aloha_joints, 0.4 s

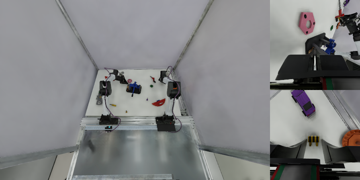R joints -1 123 83 -11 26 29, 510 -369 32, 55 -44 -71, -62 -78 0, 57. L joints -6 140 111 -43 51 -18, 471 118 55, 12 -80 -59, 1 -60 80, 0. Camera -146 2 970, 49 1 -87, -1 -100 -2
[-0.097, 2.452, 1.939, -0.744, 0.890, -0.318, 0.00, -0.015, 2.150, 1.444, -0.200, 0.447, 0.501, 0.65]

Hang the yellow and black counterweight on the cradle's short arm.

[-0.097, 2.452, 1.939, -0.744, 0.890, -0.318, 0.00, -0.017, 2.162, 1.459, -0.195, 0.446, 0.500, 0.19]
